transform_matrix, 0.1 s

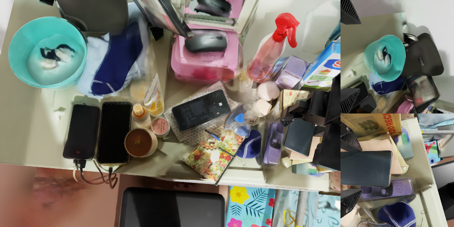R 336 -280 61, -3 -5 -100, 25 97 -6, 68. L 268 447 227, 76 -30 -58, -38 -93 0, 103. Camera 177 30 731, 24 2 -97, 9 -100 0
right matrix: -0.967 0.251 -0.035 0.336 0.252 0.966 -0.050 -0.280 0.021 -0.057 -0.998 0.061; gripper: 0.068
left matrix: 0.535 -0.377 0.756 0.268 -0.222 -0.926 -0.305 0.447 0.815 -0.005 -0.579 0.227; gripper: 0.103

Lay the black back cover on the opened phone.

right matrix: -0.965 0.262 -0.023 0.338 0.263 0.964 -0.031 -0.281 0.014 -0.035 -0.999 0.064
